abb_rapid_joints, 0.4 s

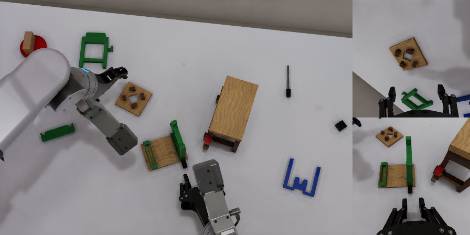R joints 46 36 -90 -118 78 16 -58, 400 35 50, 70 38 -60, 48 -88 0, 20. L joints -68 48 77 -77 28 -17 -55, 563 241 63, 39 -12 -91, -64 67 -37, 72. Camera 188 36 993, 33 5 -94, 16 -99 0
T_ROB_R: MoveAbsJ [46.4,36.1,-90.2,-118.0,78.2,15.9,-57.7], vmax, fine, tool0;
T_ROB_R: g_MoveTo 20.1;
T_ROB_L: MoveAbsJ [-68.4,47.7,76.7,-77.1,28.1,-17.5,-54.9], vmax, fine, tool0;
T_ROB_L: g_MoveTo 72.1;

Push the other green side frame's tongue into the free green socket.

T_ROB_R: g_MoveTo 20.8;
T_ROB_L: MoveAbsJ [-72.0,45.7,85.4,-73.8,57.8,-27.8,-39.8], vmax, fine, tool0;
T_ROB_L: g_MoveTo 72.4;
